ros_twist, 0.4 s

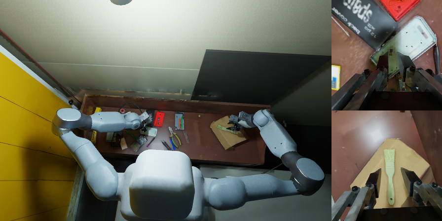R 407 -419 125, 10 33 -94, 96 -30 0, 38. L 382 159 36, 13 -15 -98, -75 -66 0, 16. Camera 35 -7 1331, 36 2 -93, 6 -100 0

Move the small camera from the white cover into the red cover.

right_twist: {linear: {x: 0.000, y: 0.000, z: 0.000}, angular: {x: 0.00, y: 0.00, z: 0.00}}
right_gripper: {position: 0.038}
left_twist: {linear: {x: -0.001, y: 0.000, z: -0.002}, angular: {x: 0.00, y: 0.00, z: 0.01}}
left_gripper: {position: 0.015}
